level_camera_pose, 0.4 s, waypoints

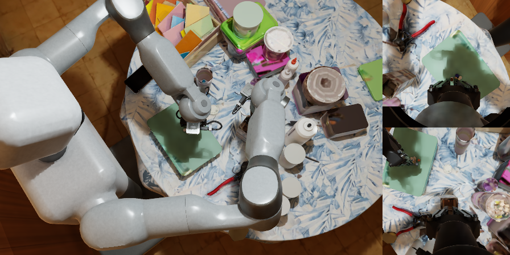R 219 1257 374, -1 100 1, 62 0 79, 15. L 5 1296 362, 0 100 0, -100 0 6, 11. Camera 1393, 0 96 27, 100 0 0
R555814343499600501562500579015 L501824341500600500400500506011

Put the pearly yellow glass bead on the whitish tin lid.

R555814343500600500562500579015 L503820342500600500400500507006
